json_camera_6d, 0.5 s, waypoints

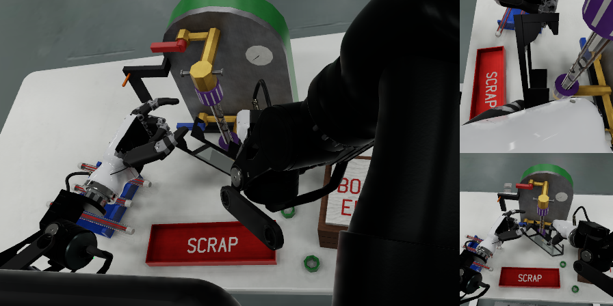R 15 6 732, -47 42 78, 19 -82 55, 27, tips -42 126 188, -45 172 205, -49 122 151, -69 128 142, -89 134 133. L -83 -59 697, 78 -55 -29, -27 -72 64, 60, tips 37 83 198, 40 173 210, 44 111 154, 66 116 149, 87 119 142. Camera 714, -22 -54 -81
{"right": {"position": [0.015, 0.006, 0.732], "rotation": [-0.865, -0.402, -0.301, 0.189, -0.816, 0.546], "gripper": 0.027, "thumb": [-0.042, 0.126, 0.188], "index": [-0.045, 0.172, 0.205], "middle": [-0.049, 0.122, 0.151], "ring": [-0.069, 0.128, 0.142], "little": [-0.089, 0.134, 0.133]}, "left": {"position": [-0.083, -0.059, 0.697], "rotation": [0.560, 0.426, 0.710, -0.268, -0.718, 0.642], "gripper": 0.060, "thumb": [0.037, 0.083, 0.198], "index": [0.040, 0.173, 0.210], "middle": [0.044, 0.111, 0.154], "ring": [0.066, 0.116, 0.149], "little": [0.087, 0.119, 0.142]}}

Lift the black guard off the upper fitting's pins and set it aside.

{"right": {"position": [0.039, 0.003, 0.711], "rotation": [-0.735, -0.481, -0.478, 0.194, -0.825, 0.531], "gripper": 0.008, "thumb": [-0.042, 0.125, 0.188], "index": [-0.045, 0.172, 0.205], "middle": [-0.049, 0.122, 0.151], "ring": [-0.069, 0.128, 0.142], "little": [-0.089, 0.134, 0.133]}, "left": {"position": [-0.083, -0.059, 0.697], "rotation": [0.561, 0.426, 0.710, -0.267, -0.718, 0.643], "gripper": 0.058, "thumb": [0.037, 0.082, 0.198], "index": [0.040, 0.174, 0.210], "middle": [0.044, 0.111, 0.154], "ring": [0.066, 0.116, 0.149], "little": [0.087, 0.119, 0.142]}}
